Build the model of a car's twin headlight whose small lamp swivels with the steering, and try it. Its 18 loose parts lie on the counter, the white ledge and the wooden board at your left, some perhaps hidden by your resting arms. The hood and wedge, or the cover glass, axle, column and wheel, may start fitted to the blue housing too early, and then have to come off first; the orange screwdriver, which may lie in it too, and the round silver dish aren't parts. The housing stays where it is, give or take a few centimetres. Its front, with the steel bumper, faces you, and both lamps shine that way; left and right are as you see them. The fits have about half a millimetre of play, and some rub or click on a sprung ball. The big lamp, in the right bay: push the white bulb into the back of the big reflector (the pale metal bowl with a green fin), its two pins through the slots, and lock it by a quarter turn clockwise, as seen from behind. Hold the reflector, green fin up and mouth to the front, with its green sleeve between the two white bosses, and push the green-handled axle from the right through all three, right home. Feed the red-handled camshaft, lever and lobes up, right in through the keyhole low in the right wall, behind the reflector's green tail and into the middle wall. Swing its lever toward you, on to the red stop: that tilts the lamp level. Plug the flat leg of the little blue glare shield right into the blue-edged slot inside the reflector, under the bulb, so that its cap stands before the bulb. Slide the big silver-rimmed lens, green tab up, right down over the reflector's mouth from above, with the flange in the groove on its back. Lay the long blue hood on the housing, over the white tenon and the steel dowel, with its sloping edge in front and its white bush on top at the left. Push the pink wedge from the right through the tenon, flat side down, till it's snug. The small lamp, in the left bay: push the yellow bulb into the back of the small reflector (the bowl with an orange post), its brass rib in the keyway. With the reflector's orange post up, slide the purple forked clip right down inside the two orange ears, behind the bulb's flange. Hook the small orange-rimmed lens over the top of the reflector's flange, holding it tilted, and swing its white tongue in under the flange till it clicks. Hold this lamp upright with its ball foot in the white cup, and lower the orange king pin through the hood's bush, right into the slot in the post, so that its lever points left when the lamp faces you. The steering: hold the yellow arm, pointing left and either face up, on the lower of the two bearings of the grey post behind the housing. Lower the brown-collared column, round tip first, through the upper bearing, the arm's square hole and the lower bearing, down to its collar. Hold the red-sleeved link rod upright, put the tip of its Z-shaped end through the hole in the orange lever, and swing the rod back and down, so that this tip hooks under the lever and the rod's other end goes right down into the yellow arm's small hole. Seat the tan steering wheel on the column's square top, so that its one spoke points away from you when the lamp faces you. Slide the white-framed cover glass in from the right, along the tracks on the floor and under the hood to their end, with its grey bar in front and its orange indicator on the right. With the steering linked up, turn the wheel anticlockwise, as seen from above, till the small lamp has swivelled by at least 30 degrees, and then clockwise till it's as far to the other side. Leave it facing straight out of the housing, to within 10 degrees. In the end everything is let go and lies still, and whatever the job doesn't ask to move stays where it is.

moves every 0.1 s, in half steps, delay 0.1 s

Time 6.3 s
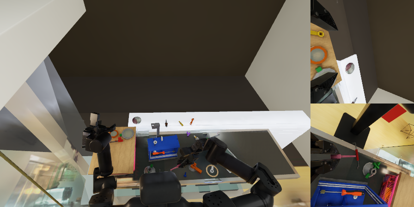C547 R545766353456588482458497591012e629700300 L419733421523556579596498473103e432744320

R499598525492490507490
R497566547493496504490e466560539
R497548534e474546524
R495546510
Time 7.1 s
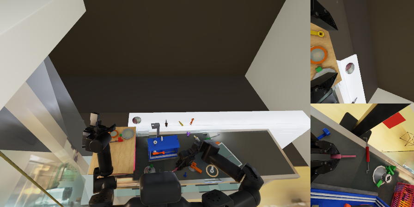C547 R545790358454585475451500587012e623713306 L419733421523556579596498473103e432744320

hold
hold
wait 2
R498500501500500500514 L518494489505514503500
R500500500500500500514 L534488480509528508500
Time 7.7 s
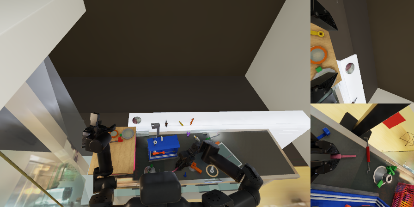C547 R545790358454585474451500587012e623713306 L420733421525556579596499471103e432745319

R510482505500500500512 L550486465510542512500e458518462
R519466509500500500505 L564486456512552513500e448516457
R525456516 L572494452509552516500
R523454516 L580500454506548515500
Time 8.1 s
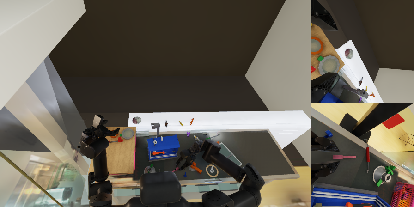C547 R547787359454585474451501587024e624712306 L433729414546552572581509441103e426747314

R524448518508504500500 L598506459504546513500
R527444521515508500500 L607512461499544513500e472496489
R536426525520510498500 L615520465496540509500e467490495
R541412528525512499500 L607524467495534512500
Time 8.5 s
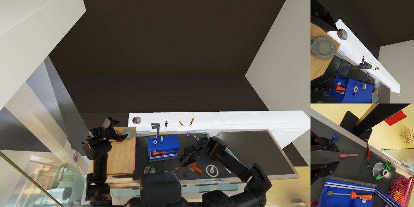C547 R552776362453586481454495589024e627706302 L454730405563555554556516419103e423748311

R544404531529514498500 L616526469493530510500
R546406530529514498500 L618524470494528508500
R546404528527514499500 L623526471492526507500e505484526
R548404528527514499500 L621528473489524505500e503478532
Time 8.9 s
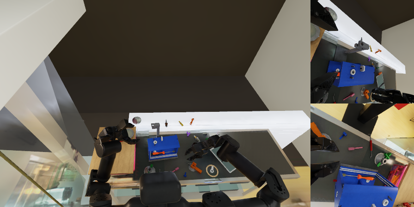C547 R561758368453588502463478590024e633694292 L478736399569562537537514408103e424747314

R538420524522512498500 L614530475490522509500
R530436518518508497500 L616532477490520507500
R515464510510504499500 L621532478487518506500
R505486503 L621530478487516506500e544472544
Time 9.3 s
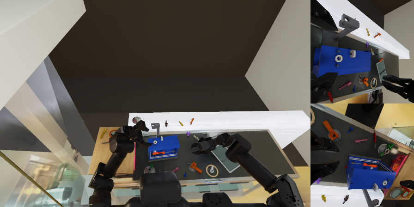C547 R568744373454587518470466589024e635686284 L501743394571567521522507403103e429743320

L603524481489514505500e532470539
L577518486491510505500
L542508494496504501500
L516500497
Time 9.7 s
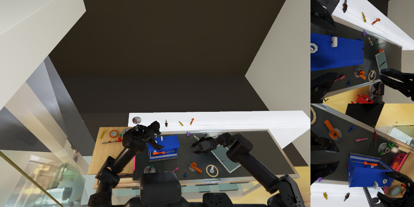C547 R569743373454587519470465589024e635685283 L520748390570571510514500401103e436739326

hold
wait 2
L513512502
L522522504
L525526501
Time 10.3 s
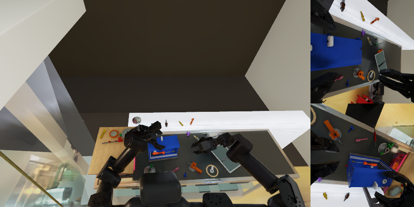C547 R568743373454587519470465589024e635685283 L522749391570570511514501401103e438739326

L515516500e495494504
L512514499e492492507
L506512505
L508514500
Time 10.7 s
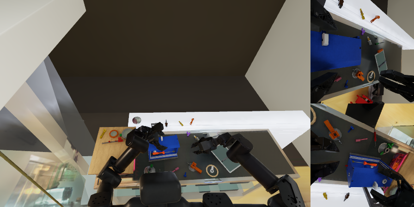C547 R568743373454587519470465589024e635685283 L525752391570570510514500401103e439740326

L510512499
L508510498
L508510498
L510510499e495494506
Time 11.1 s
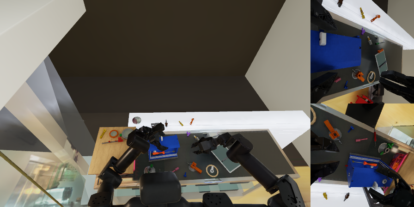C547 R568743373454587519470465589024e635685283 L527754391570570510514500401103e439740326

L510512499e493492506
L501506502
L499504502
L500502500498500501460
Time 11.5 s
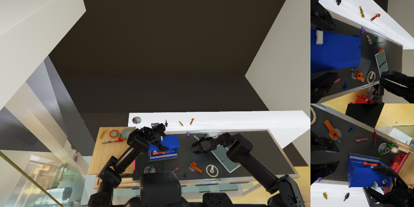C547 R568743373454587519470465589024e635685283 L528755391570570510514500401103e439739327

L500502500500500500460
L500502500500502500460
L500502500501500502460
L500500500501500502460
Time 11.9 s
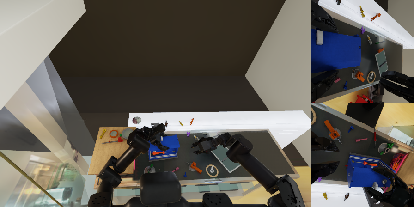C547 R568743373454587519470465589024e635685283 L528755391570570510514500401096e439739327

L500500500500500500460
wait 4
L500492500
L500484500
L501470502
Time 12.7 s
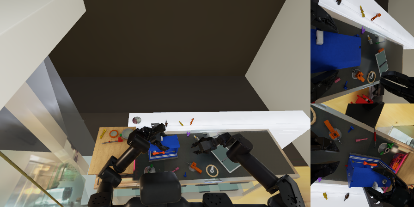C547 R568743373454587519470465589024e635685283 L528755391570571510514500401096e439739327

L501460502
L501448502
L502440501
L476442490e471468521
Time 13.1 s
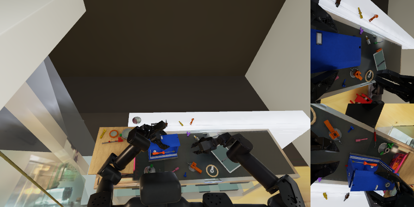C547 R568743373454587519470465589024e635685283 L528748391570571509514499401096e438735330

L450448479502502499490e448474509
L404466471504504501490
L382478459
L368498455501504502490
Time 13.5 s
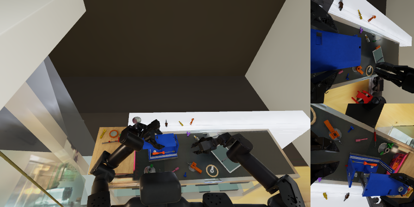C547 R568743373454587519470465589024e635685283 L516740385571570507511500401096e427732329

L369508450
L367516451500502500490
L369520448500504500490
L369528448498504501490
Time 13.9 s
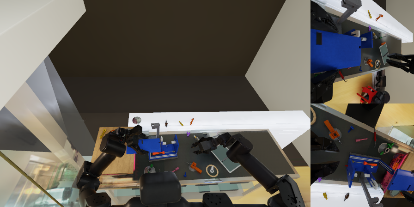C547 R568743373454587519470465589024e635685283 L490740375571570505506501400096e407735315

L369532448499504502490e411492386
L370540448e417482380
L367544451499502502490
L374554447
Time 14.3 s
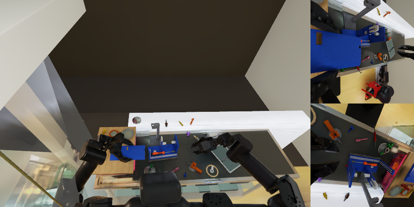C547 R568743373454587519470465589024e635685283 L465746365571570502502502400096e391734294

L376562446496502501490
L406564454e469474413
L430564468494500500490e473468437
L461560480495500504490
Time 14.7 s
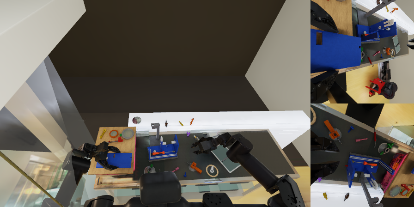C547 R568743373454587519470465589024e635685283 L444756357572570501499502400096e385732275

L487552491
L501534496
L501522498e488480495
L501510498e483472499
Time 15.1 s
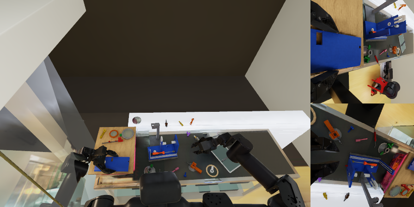C547 R568743373454587519470465589024e635685283 L441765355571570500499501400096e384731271

L496508495
L499504496
hold
hold
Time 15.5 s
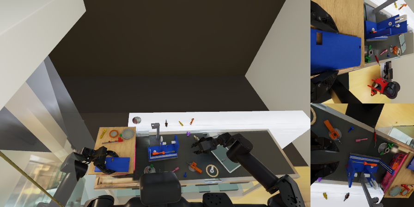C547 R568743373454587519470465589024e635685282 L441766355571570500499500400096e382728270

hold
hold
R505482474500502500500 L500498500500500500514
R510464447500504500500 L500498500500500500508
R531444427500514500500 L485484500500500500507
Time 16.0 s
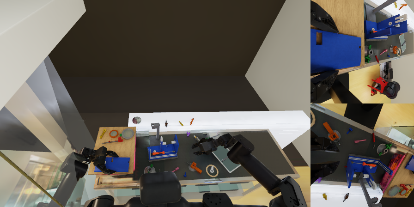C547 R569740369454587519471465589024e634681278 L441766355571570500499500400097e382727270

R545432416500522500500 L473472501e484472501
R565432423501528496500 L463468502e479464500
R575434435501532496500 L459470502
R583434449502536493500 L475484499
